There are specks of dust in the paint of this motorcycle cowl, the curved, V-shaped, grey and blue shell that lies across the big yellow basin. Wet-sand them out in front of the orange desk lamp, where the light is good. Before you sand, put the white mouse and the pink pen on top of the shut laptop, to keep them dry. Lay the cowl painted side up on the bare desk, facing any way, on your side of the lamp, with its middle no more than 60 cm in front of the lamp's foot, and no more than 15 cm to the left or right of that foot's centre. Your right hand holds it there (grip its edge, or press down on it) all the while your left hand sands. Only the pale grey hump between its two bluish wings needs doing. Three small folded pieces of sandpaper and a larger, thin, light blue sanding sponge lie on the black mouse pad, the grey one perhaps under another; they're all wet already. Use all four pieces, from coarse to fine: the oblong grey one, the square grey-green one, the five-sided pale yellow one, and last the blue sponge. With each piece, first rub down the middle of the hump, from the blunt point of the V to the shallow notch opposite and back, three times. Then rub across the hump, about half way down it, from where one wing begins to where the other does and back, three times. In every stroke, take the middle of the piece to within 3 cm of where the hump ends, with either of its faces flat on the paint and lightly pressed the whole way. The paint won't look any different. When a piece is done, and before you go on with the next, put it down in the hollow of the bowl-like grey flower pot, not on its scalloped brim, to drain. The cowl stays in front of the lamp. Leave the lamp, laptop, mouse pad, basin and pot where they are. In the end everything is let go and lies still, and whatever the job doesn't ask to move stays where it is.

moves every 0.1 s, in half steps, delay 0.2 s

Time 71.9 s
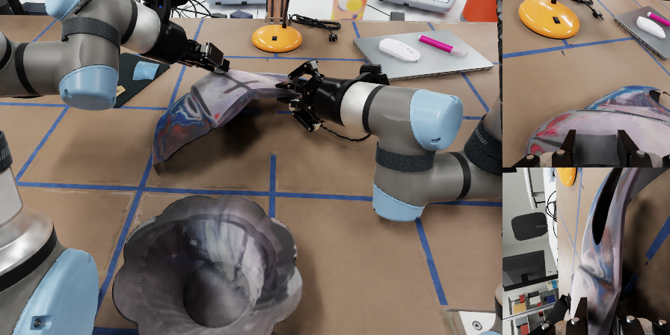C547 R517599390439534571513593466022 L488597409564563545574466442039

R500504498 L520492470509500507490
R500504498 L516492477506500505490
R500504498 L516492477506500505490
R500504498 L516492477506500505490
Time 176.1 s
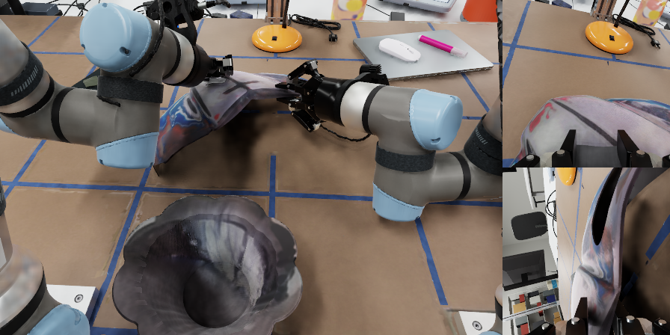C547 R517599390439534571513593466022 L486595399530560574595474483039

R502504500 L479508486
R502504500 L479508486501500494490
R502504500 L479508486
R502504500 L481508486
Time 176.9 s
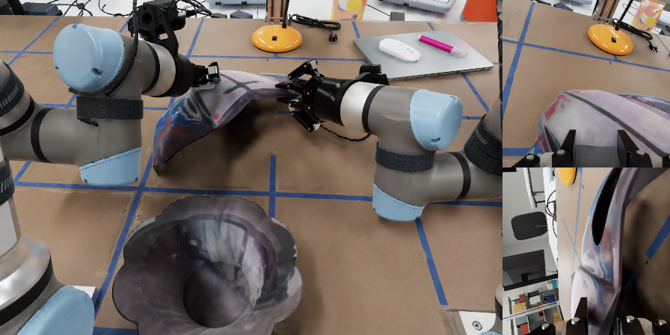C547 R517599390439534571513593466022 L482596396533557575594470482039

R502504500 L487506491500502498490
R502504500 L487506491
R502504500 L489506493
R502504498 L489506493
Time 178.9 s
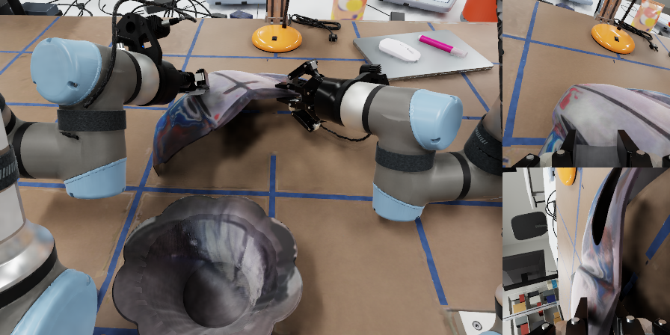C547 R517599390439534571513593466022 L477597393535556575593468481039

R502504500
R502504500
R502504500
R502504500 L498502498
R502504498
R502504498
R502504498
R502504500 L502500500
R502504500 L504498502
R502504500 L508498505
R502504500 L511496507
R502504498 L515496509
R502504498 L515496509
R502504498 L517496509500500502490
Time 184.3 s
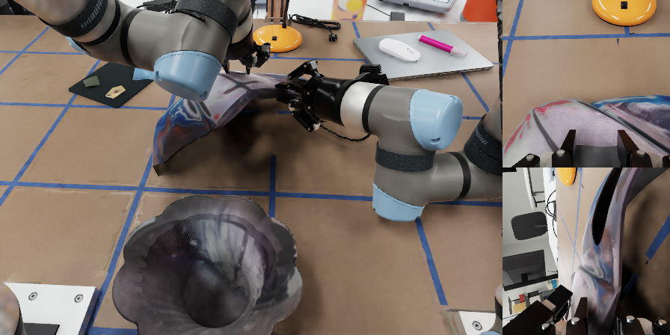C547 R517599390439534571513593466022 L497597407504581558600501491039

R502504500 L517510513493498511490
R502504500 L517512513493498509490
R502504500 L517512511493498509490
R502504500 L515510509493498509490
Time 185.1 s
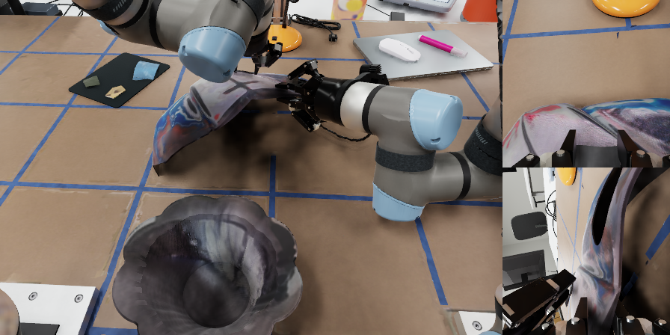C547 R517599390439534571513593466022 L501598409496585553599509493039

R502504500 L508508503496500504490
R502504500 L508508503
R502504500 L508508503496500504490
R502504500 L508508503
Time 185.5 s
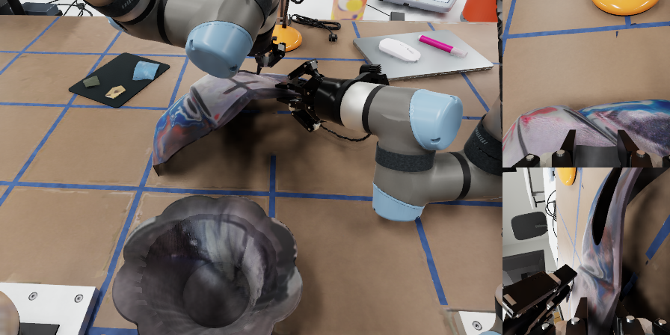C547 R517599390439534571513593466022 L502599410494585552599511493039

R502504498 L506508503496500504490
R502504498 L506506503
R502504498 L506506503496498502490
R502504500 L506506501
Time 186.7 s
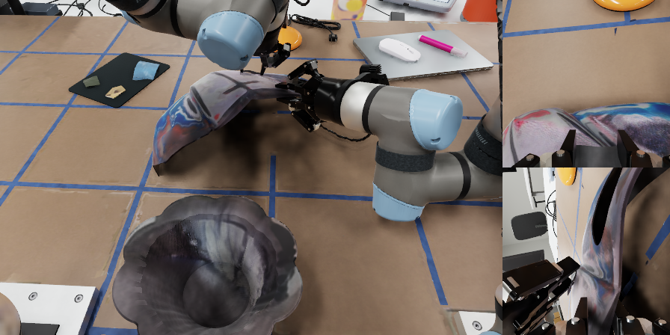C547 R517599390439534571513593466022 L504600412491587549599514493039

R502504500
R502504500
R502504500
R502504498
R502504498
R502504498
R502504498
R502504500
R502504500
R502504500 L498500496
R502504500 L493498493502500498490
R502504498 L489494489506502496490
R502504498 L483492485507502493490
R502504498 L481490484507502491490
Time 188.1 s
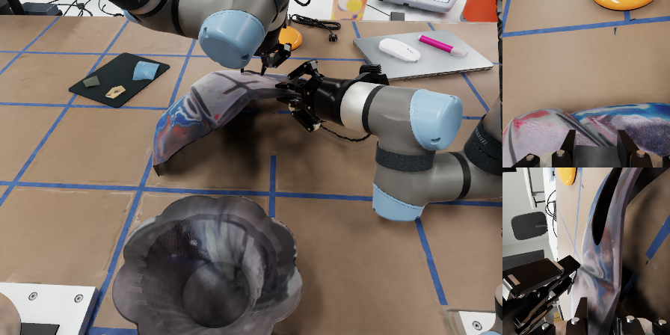C547 R517599390439534571513593466022 L504600412491587549599514493039

R502504500 L477490484509502491490
R502504500 L474490482509502489490
R502504500 L477490484509502489490
R502504500 L477490484509502489490
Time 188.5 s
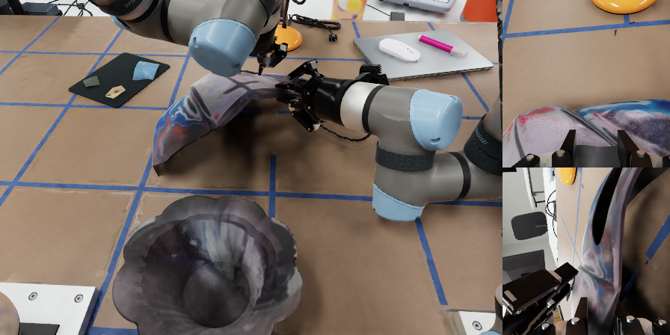C547 R517599390439534571513593466022 L503599410494585552599511493039

R502504498 L476490482509502489490
R502504498 L481492486507502489490
R502504498 L479492486509502489490
R502504498 L479492484509502487490
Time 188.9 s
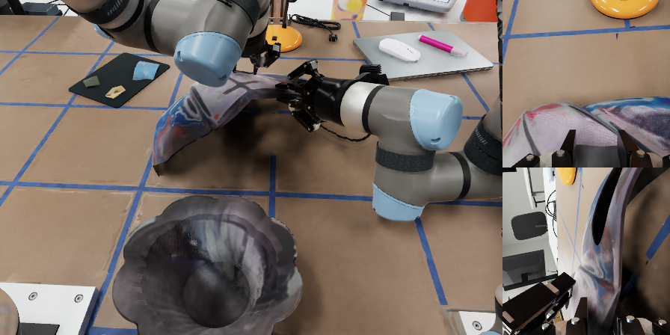C547 R517599390439534571513593466022 L500598408499584555599507492039

R502504500 L481494488509502489490
R502504500 L479494486509502489490
R502504500 L477494484509502487490
R502504500 L481494488507502491490
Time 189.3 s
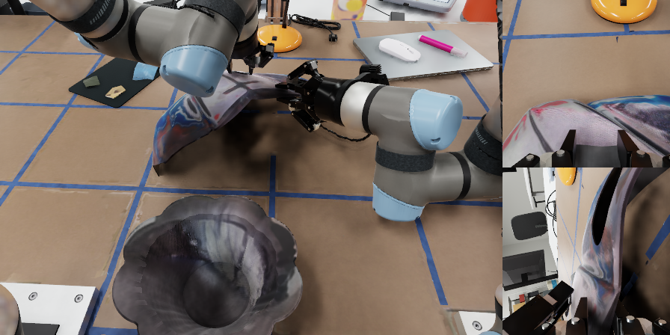C547 R517599390439534571513593466022 L498597407503581558600502491039

R502504498 L481494486509502489490
R502504498 L481494488509502489490
R502504498 L481496486509502487490
R502504500 L481496486511502485490
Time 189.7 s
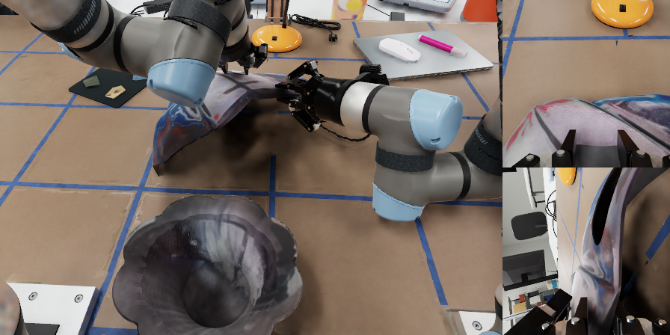C547 R517599390439534571513593466022 L496596405508579561600498490039

R502504500 L481496486511502485490
R502504500 L481496486511502485490
R502504500 L481496488511502485490
R502504498 L481498488511502485490
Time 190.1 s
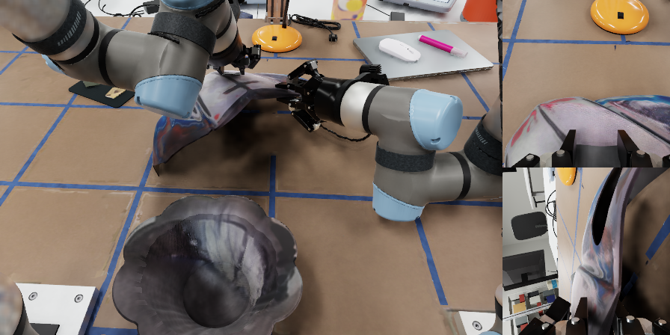C547 R517599390439534571513593466022 L494595404513575564599493489039

R502504498 L483498487511502485490
R502504498 L483498489511502485490
R502504500 L483500489511502485490
R502504500 L481500488511502485490
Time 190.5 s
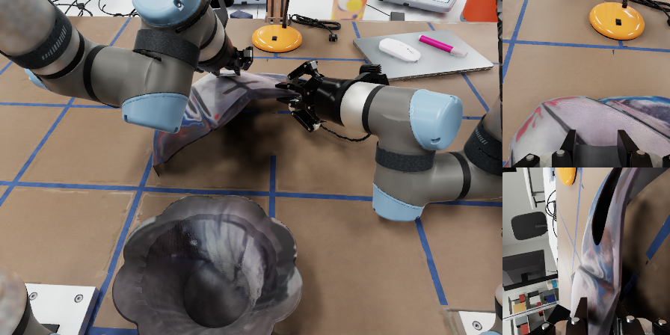C547 R517599390439534571513593466022 L492595402518572567598487488039

R502504500 L481502488511502485490
R502504500 L481502488511502485490
R502504498 L479502486511502485490
R502504498 L479504486511502485490
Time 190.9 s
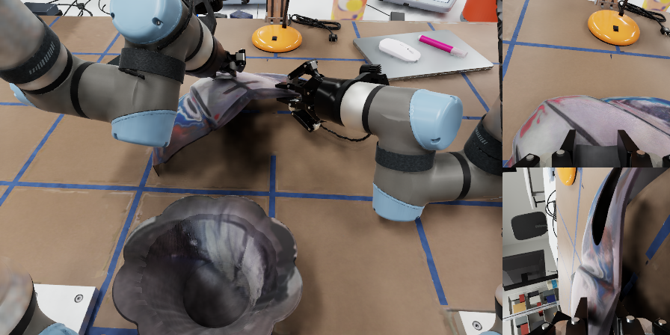C547 R517599390439534571513593466022 L490595401523567570597481486039

R502504498 L477504484509502487490
R502504498 L474506482509502487490
R502504500 L472506482507502489490
R502504500 L472506482507502489490
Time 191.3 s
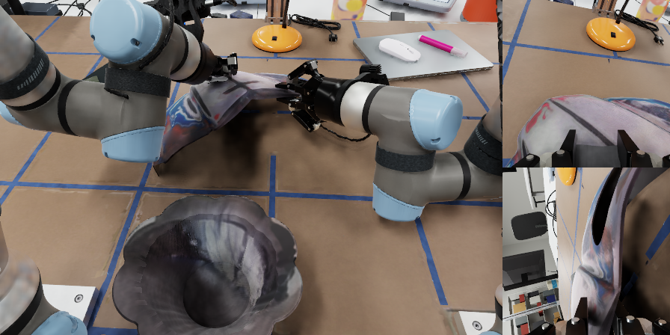C547 R517599390439534571513593466022 L488595399528563573596476484039

R502504500 L477506484505502494490
R502504498 L477506484503502494490
R502504498 L479506484
R502504498 L479506486502500496490
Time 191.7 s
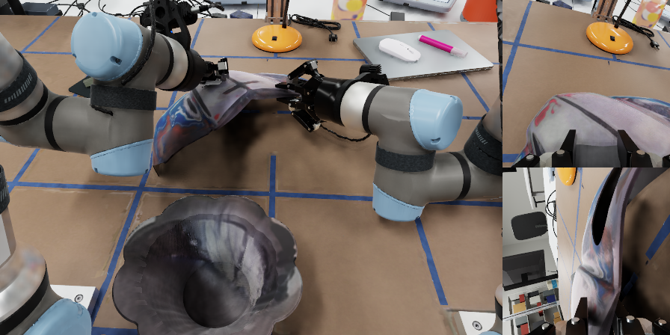C547 R517599390439534571513593466022 L485596398531559575595472483039

R502504498 L479506486502500496490
R502504500 L479506488
R502504500 L481506488502500496490
R502504500 L481508488
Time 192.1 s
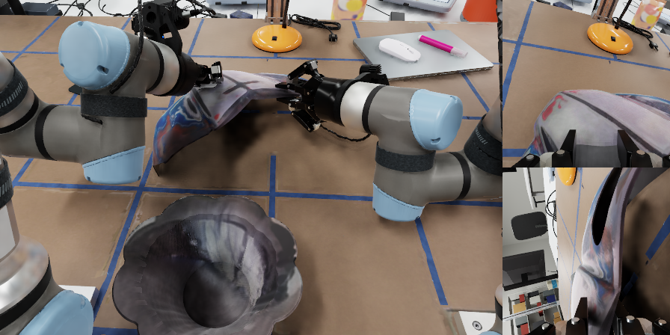C547 R517599390439534571513593466022 L483596396532558575594471482039

R502504500 L483508487
R502504498 L485506489
R502504498 L485506489500500498490
R502504498 L487506491
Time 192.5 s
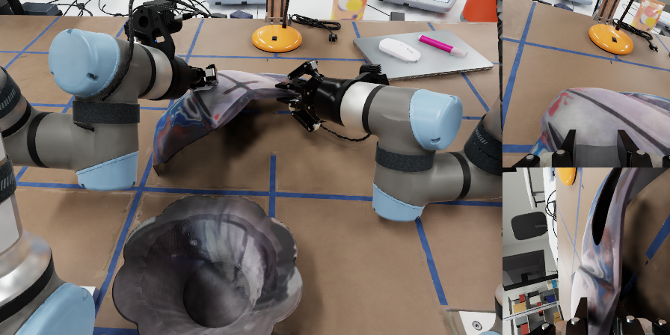C547 R517599390439534571513593466022 L481597395533556576593470482039

R502504500 L489506491
R502504500 L489506493
R502504500 L491506493
R502504498 L491506493498502498490
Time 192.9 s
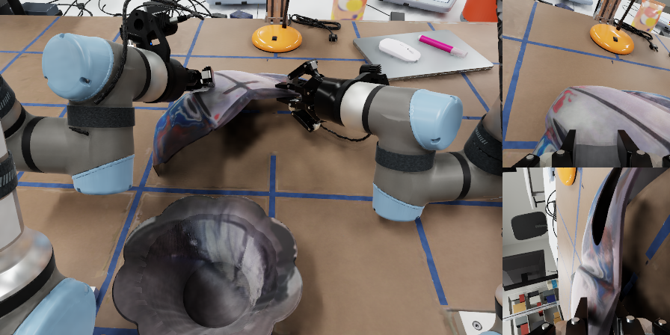C547 R517599390439534571513593466022 L479597394534556576593469481039

R502504498 L491504493
R502504498 L491504493
R502504500 L491504493
R502504500 L492504495
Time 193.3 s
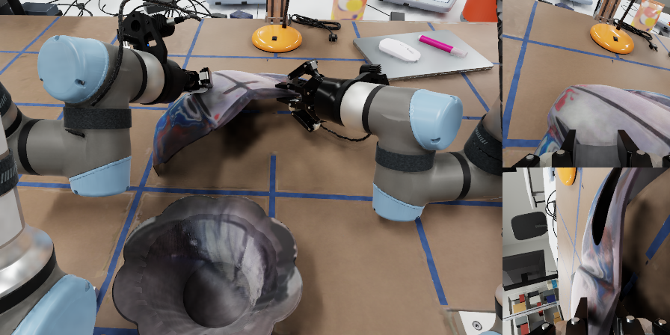C547 R517599390439534571513593466022 L478597393534556575593468481039

R502504500 L492504495
R502504498 L492502495
R502504498 L492504495
R502504498 L492502495
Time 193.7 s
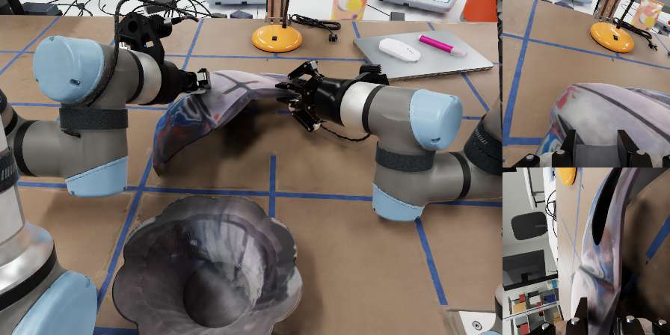C547 R517599390439534571513593466022 L478597393535556575593468481039

R502504500 L494502497
R502504500 L496502496
R502504500 L496502496
R502504498 L496502498
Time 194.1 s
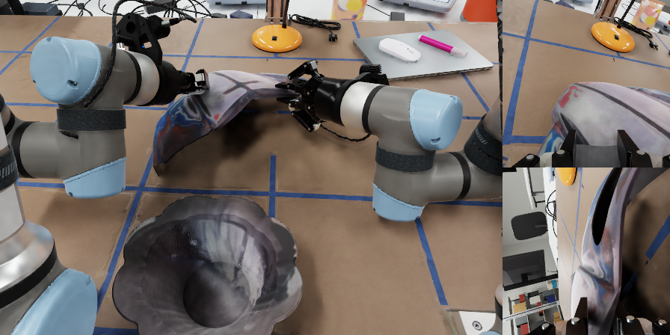C547 R517599390439534571513593466022 L477598393535556575593468481039

R502504498 L498502498
R502504498
R502504500
R502504500
R502504500
R502504498
R502504498
R502504498
R502504500
R502504500 L500498500
R502504500 L502496502
R502504498 L506496505
R502504498 L511494507
R502504498 L513494509
R502504500 L515494509502498502490
R502504500 L515494511
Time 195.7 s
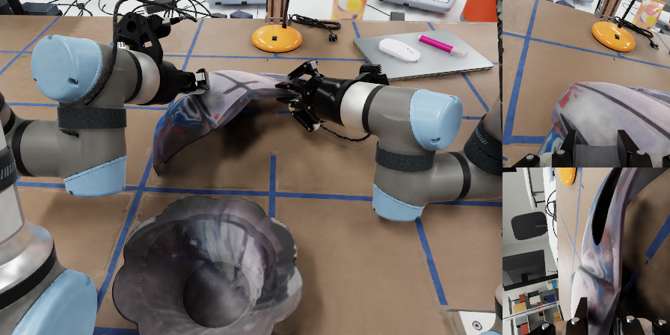C547 R517599390439534571513593466022 L477598393535557575593468481039

R502504500 L515494511
R502504498 L515496511
R502504498 L517498511500500502490
R502504498 L517500511
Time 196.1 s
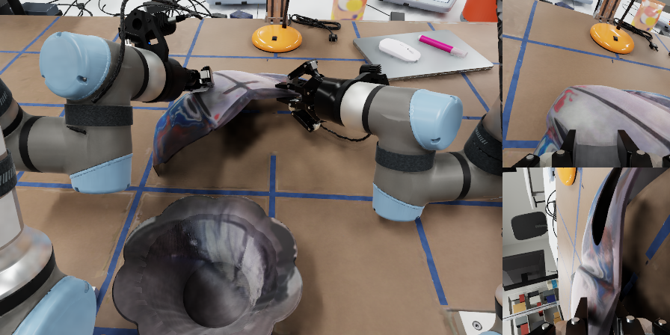C547 R517599390439534571513593466022 L479597394534556575593469481039

R502504500 L517500511498500504490
R502504500 L519502508
R502504500 L519502508
R502504498 L521500508498500504490
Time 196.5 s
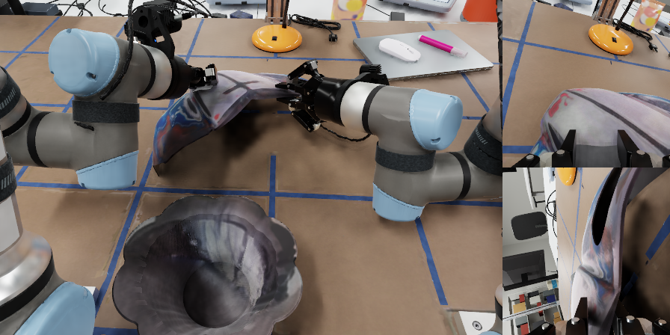C547 R517599390439534571513593466022 L481597395533557575593469482039

R502504498 L523500512497500506490
R502504498 L523500510497500506490
R502504498 L521500510497500506490
R502504500 L525498512495500506490
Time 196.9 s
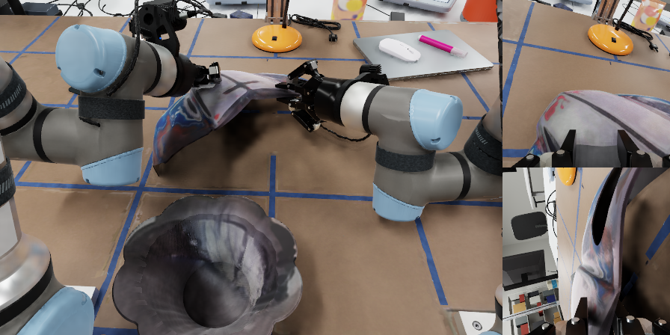C547 R517599390439534571513593466022 L482596396533557575594470482039

R502504500 L523498512495500506490
R502504500 L525498512495498506490
R502504498 L527498514495498508490
R502504498 L527496512495498508490
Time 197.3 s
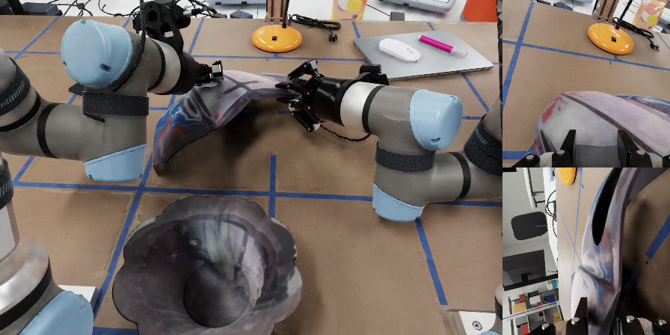C547 R517599390439534571513593466022 L483596397532558575594472482039

R502504498 L529496516493498509490
R502504498 L529494514493498511490
R502504498 L534494517491498513490
R502504500 L533494515489498515490
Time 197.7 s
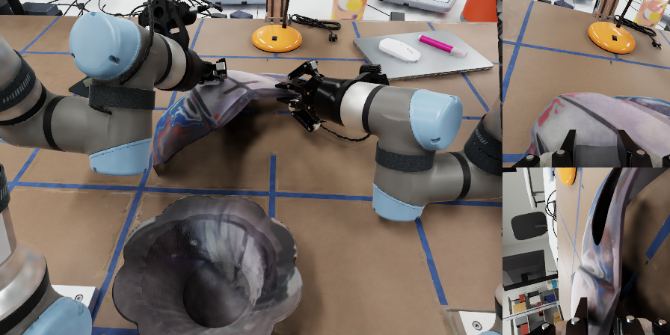C547 R517599390439534571513593466022 L485596399530560574595474484039

R502504500 L538494519487498517490
R502504500 L533494515487498517490
R502504498 L527496512489498517490
R502504498 L525496512487498517490
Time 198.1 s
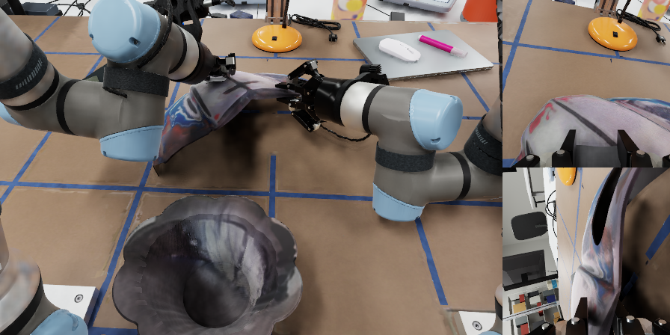C547 R517599390439534571513593466022 L488595400526564572596477485039

R502504498 L527496514486498519490
R502504498 L525498512486498519490
R502504500 L521498512487498517490
R502504500 L519498510489498517490
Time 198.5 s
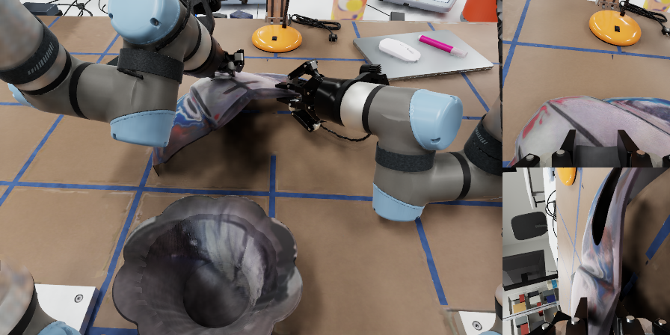C547 R517599390439534571513593466022 L490595402521569569598483487039

R502504500 L517500511489498515490
R502504500 L517500511489498515490
R502504498 L517502511489498515490
R502504498 L519502510489498515490
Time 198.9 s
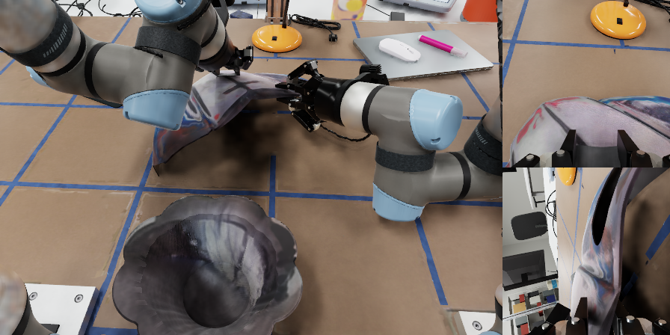C547 R517599390439534571513593466022 L492595403516573566599489488039

R502504498 L521504514487496517490
R502504498 L526506518484496521490
R502504500 L528506518484496521490
R502504500 L526508518486496519490
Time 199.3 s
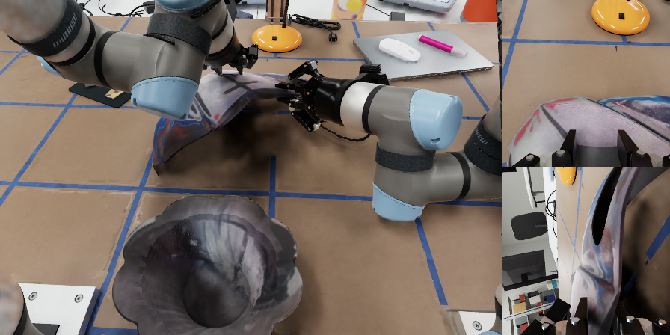C547 R517599390439534571513593466022 L494596404512576563599493489039

R502504500 L524508518488498519490
R502504498 L519506514491498515490
R502504498 L519506512491498513490
R502504498 L517508513491498511490
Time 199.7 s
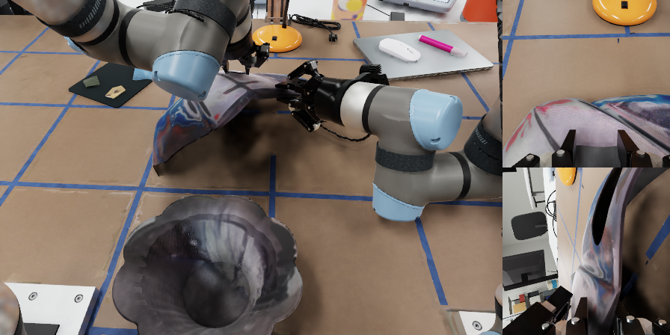C547 R517599390439534571513593466022 L497597406504581558600501491039

R502504498 L517508511493498509490
R502504500 L517510513493498509490
R502504500 L517510511493498509490
R502504500 L515510511495498508490
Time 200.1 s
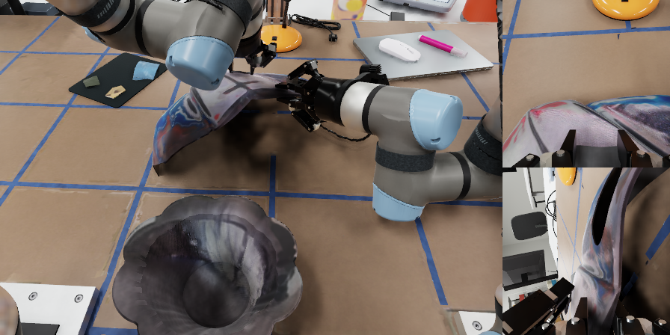C547 R517599390439534571513593466022 L499598408500583555599506492039

R502504498 L515512509495498508490
R502504498 L513510507495498506490
R502504498 L511510507495498506490
R502504500 L510510505494498504490
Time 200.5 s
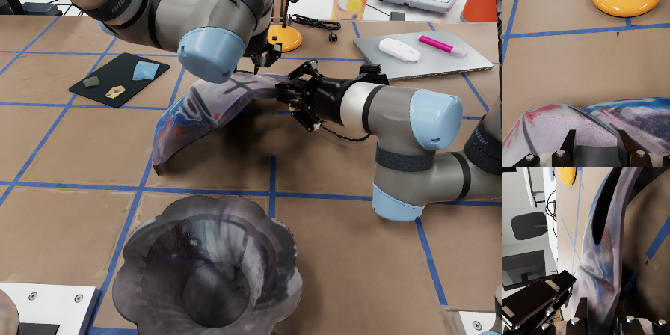C547 R517599390439534571513593466022 L501598409496584553599509492039

R502504498 L508508505494500504490
R502504500 L508508503
R502504498 L506508503
R502504498 L506506503496500504490
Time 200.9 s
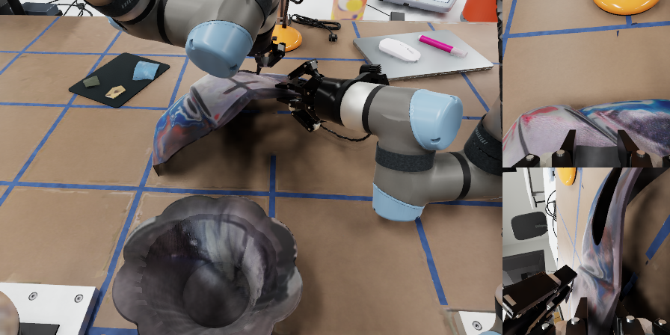C547 R517599390439534571513593466022 L502599410494585552599511493039

R502504498 L506506503
R502504500 L506506503
R502504500 L506506503496498502490
R502504498 L506506501
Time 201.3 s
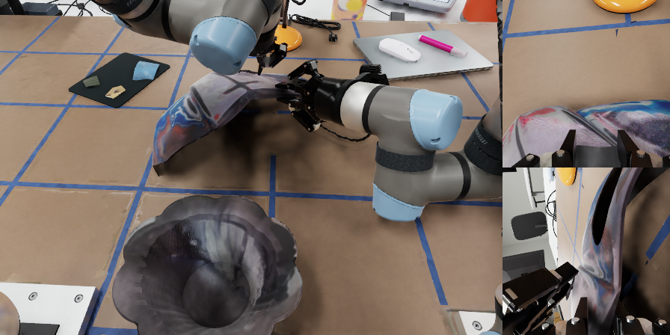C547 R517599390439534571513593466022 L503600411493586551599512493039

R502504498 L506506501
R502504498 L506506501498500502490
R502504498 L506506503
R502504500 L506506503498500504490
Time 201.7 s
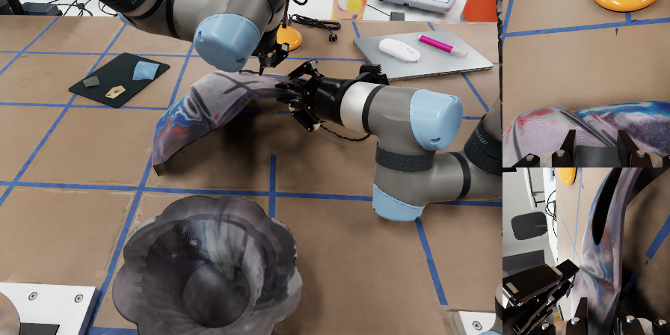C547 R517599390439534571513593466022 L503600411492586550599513493039

R502504500 L504504502
R502504500 L502504502
R502504498
R502504498
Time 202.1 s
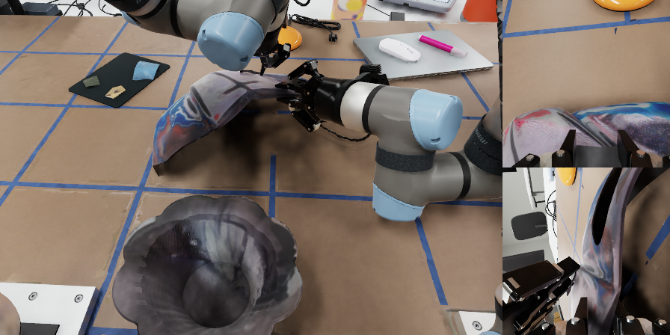C547 R517599390439534571513593466022 L504600412491587549599514493039

R502504498
R502504498
R502504500
R502504500
R502504500
R502504498
R502504498
R502504498
R502504498
R502504498 L498500496500500498490
R502504500 L494498495
R502504500 L489494489503502494490
R502504500 L483492485505502492490
R502504498 L481492484507502491490
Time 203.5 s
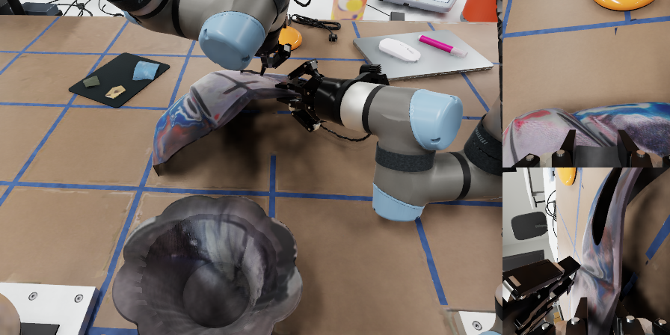C547 R517599390439534571513593466022 L504600412491587549599515493039

R502504498 L477490484509502489490
R502504498 L476490482509502489490
R502504500 L479490484509502489490
R502504500 L477492484509502489490
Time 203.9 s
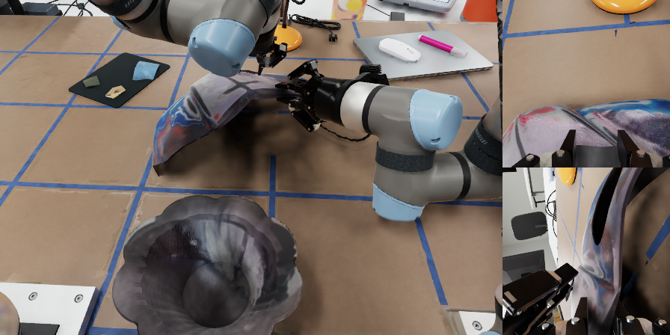C547 R517599390439534571513593466022 L502599410495585552599511493039

R502504500 L476492482509502489490
R502504500 L479494486507502491490
R502504498 L479494486509502489490
R502504498 L477494484509502487490
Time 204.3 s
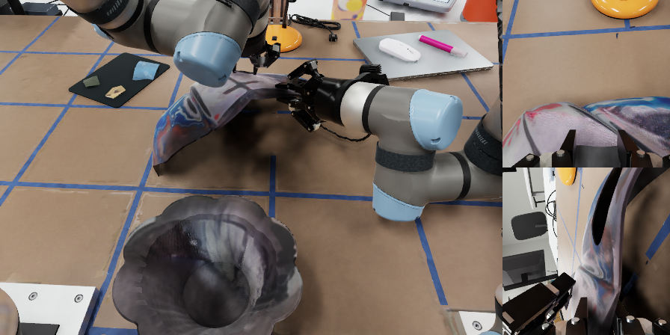C547 R517599390439534571513593466022 L500598408499583555599507492039

R502504498 L481494488507502489490
R502504500 L479494486509502489490
R502504500 L479494484509502487490
R502504500 L477494484511502487490
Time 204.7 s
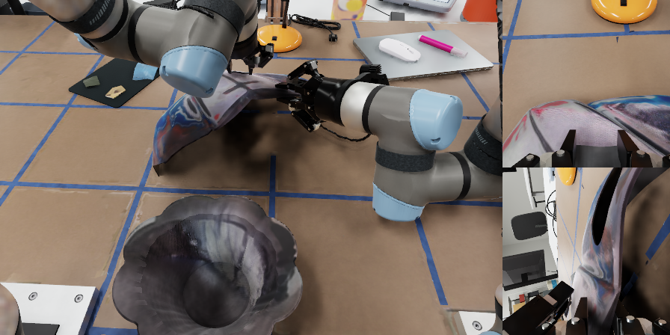C547 R517599390439534571513593466022 L498597407503581558600502491039

R502504500 L477494484511502485490
R502504498 L477496484511502485490
R502504498 L479496484511502485490
R502504498 L479498484511502485490
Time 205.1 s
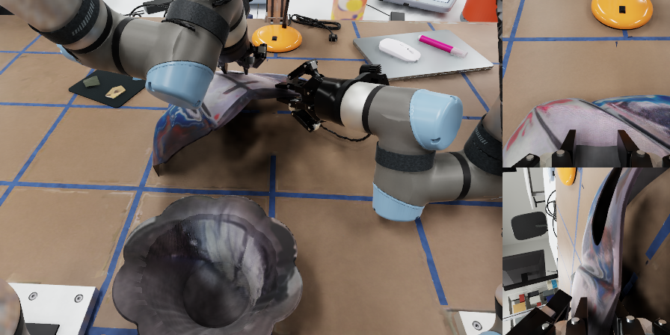C547 R517599390439534571513593466022 L496596405508578562599497490039

R502504500 L481498486511502485490
R502504500 L481500484511502485490
R502504500 L481500486511502485490
R502504500 L481502486511504485490
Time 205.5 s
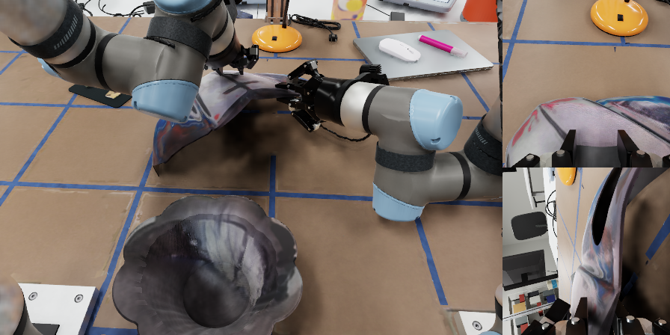C547 R517599390439534571513593466022 L493595404514574565599491489039

R502504500 L481502488511504485490
R502504498 L481502488511504485490
R502504498 L481502488511502485490
R502504498 L481502488509502485490
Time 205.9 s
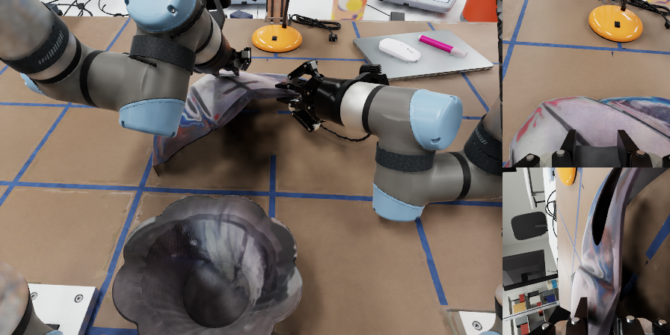C547 R517599390439534571513593466022 L491595402520570568598485487039

R502504500 L481502486509502485490
R502504500 L481502486509502485490
R502504500 L479504486509502487490
R502504500 L477506484509502487490
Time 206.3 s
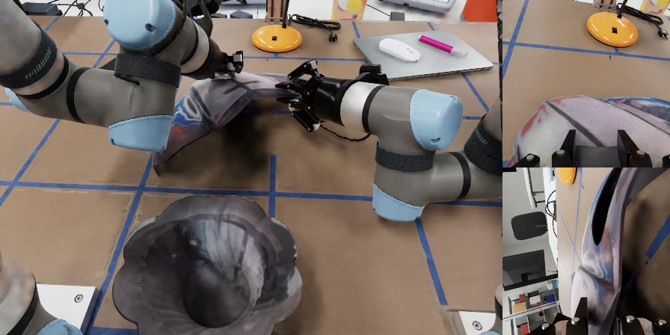C547 R517599390439534571513593466022 L489595401525566571597480485039

R502504500 L475506484509502487490
R502504498 L472506482507502489490
R502504498 L472508480507502489490
R502504498 L477508484503500494490
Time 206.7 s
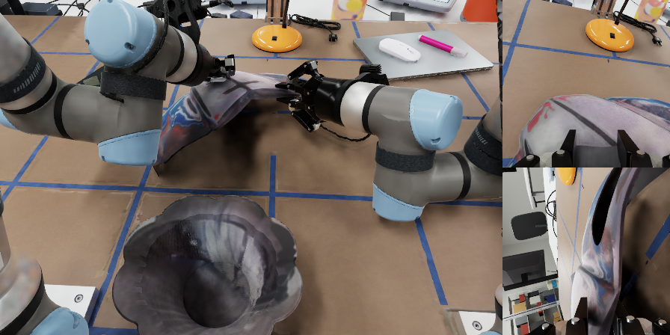C547 R517599390439534571513593466022 L487595399529561573595475483039

R502504500 L477508484503500494490
R502504500 L479508484
R502504500 L479508484502500496490
R502504500 L479508486502500496490
